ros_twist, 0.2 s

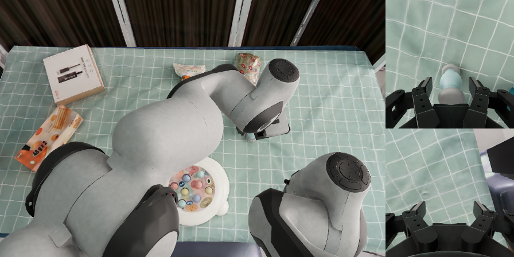R 335 -246 113, 0 0 -100, -93 36 0, 75. L 572 -183 51, 0 0 -100, -28 96 0, 57. Camera 209 -5 865, 40 2 -91, 6 -100 0

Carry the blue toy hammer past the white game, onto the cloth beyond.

right_twist: {linear: {x: 0.000, y: 0.000, z: 0.002}, angular: {x: 0.00, y: 0.00, z: 0.00}}
right_gripper: {position: 0.075}
left_twist: {linear: {x: 0.000, y: 0.000, z: 0.000}, angular: {x: 0.00, y: 0.00, z: 0.00}}
left_gripper: {position: 0.016}
